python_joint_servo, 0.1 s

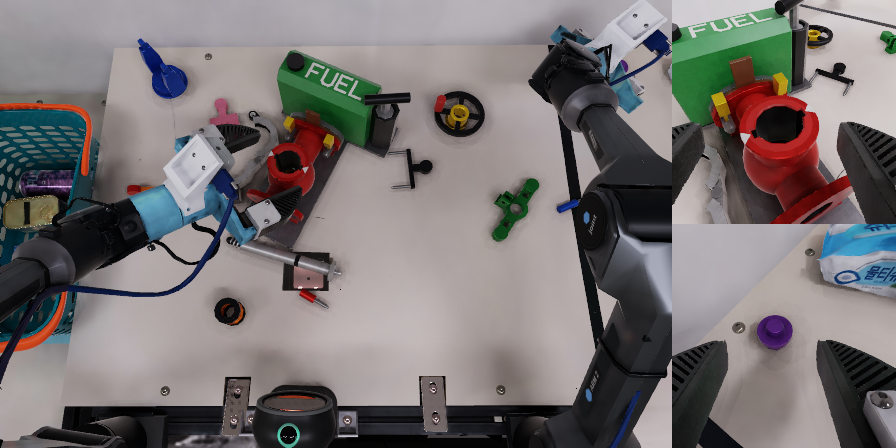R joints -2 134 -100 -66 44 96, 563 -455 53, 46 -65 -60, -81 -59 1, 59. L joints -8 99 -39 68 -46 -33, 371 80 101, 54 -73 -41, -81 -58 -3, 93. Camera 106 -15 709, 28 1 -96, 0 -100 -1
right.servo_j([-0.043, 2.338, -1.741, -1.145, 0.776, 1.681])
right.gripper.move(0.059)
left.servo_j([-0.137, 1.734, -0.677, 1.180, -0.799, -0.580])
left.gripper.move(0.093)

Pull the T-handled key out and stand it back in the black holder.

right.gripper.move(0.058)
left.servo_j([-0.129, 1.752, -0.662, 1.181, -0.827, -0.579])
left.gripper.move(0.094)
